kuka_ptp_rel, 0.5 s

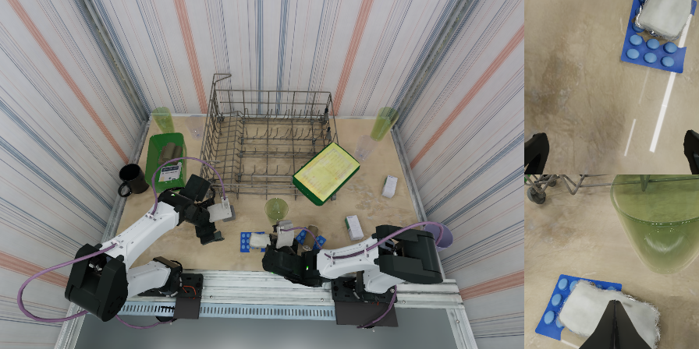R joints 85 86 28 8 44 58, 149 -12 68, 74 39 -54, 28 -92 -27, 0. L joints -24 66 38 -47 20 47, 178 166 86, 10 -40 -91, -96 -29 2, 90. Camera -165 10 952, 54 1 -84, 2 -100 0

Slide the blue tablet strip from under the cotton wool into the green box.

L: PTP_REL {A1 -10.39, A2 6.78, A3 0.04, A4 7.56, A5 -0.86, A6 -2.23}
L: GRIP(91.0)
